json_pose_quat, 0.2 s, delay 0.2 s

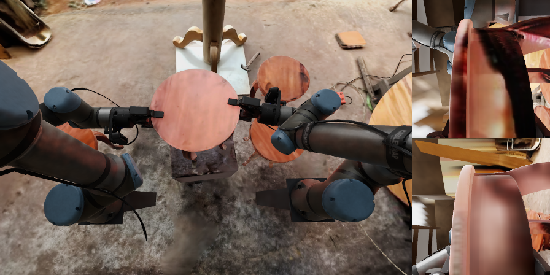R 324 -78 798, 22 97 -2, 1 -2 -100, 74. L 279 149 795, -4 -100 -1, 1 1 -100, 74. Camera 16 6 1428, 29 -1 -96, -1 -100 0
{"right": {"position": [0.324, -0.078, 0.798], "rotation": [0.697, -0.708, 0.077, -0.083], "gripper": 0.074}, "left": {"position": [0.279, 0.149, 0.795], "rotation": [0.009, -0.017, -0.712, 0.702], "gripper": 0.074}}

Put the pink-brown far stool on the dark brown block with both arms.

{"right": {"position": [0.322, -0.078, 0.787], "rotation": [0.695, -0.710, 0.078, -0.081], "gripper": 0.039}, "left": {"position": [0.279, 0.148, 0.784], "rotation": [0.010, -0.016, -0.711, 0.703], "gripper": 0.039}}
